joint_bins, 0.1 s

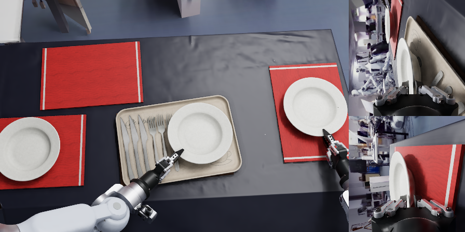R joints -107 29 39 96 148 -4 -19, 435 -488 37, 93 8 -35, -35 -3 -94, 15. L joints 6 -37 81 -110 30 23 -19, 423 -21 53, 60 -73 -32, -20 25 -95, 14. Camera 103 38 1225, 35 -4 -93, -12 -99 0

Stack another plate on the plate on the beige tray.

128 128 128 128 128 128 128 0 128 128 128 128 128 128 128 60
